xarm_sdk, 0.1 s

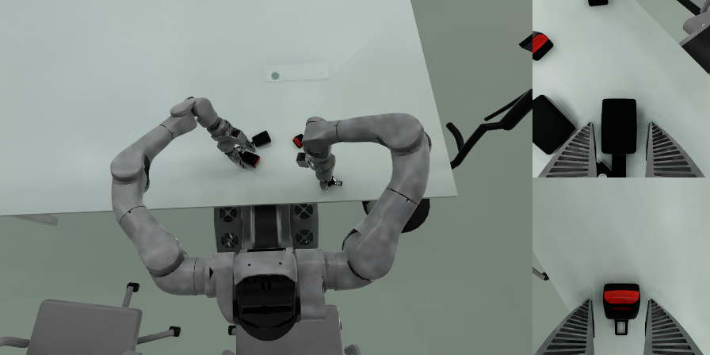R 362 -258 24, -8 -26 -96, 95 -30 0, 75. L 468 67 22, -24 -44 -86, -88 47 1, 75. Camera -6 -11 1284, 29 0 -96, -3 -100 -1
right.set_servo_cartesian([361.9, -258.2, 24.1, 179.8, 15.6, 72.3])
right.set_gripper_position(533)
left.set_servo_cartesian([468.4, 66.6, 22.0, 179.7, -30.2, -117.8])
left.set_gripper_position(529)

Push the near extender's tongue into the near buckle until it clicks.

right.set_servo_cartesian([364.0, -255.4, 24.9, 179.8, 14.9, 72.4])
right.set_gripper_position(536)
left.set_servo_cartesian([470.3, 64.8, 24.0, 180.1, -30.3, -118.1])
left.set_gripper_position(535)
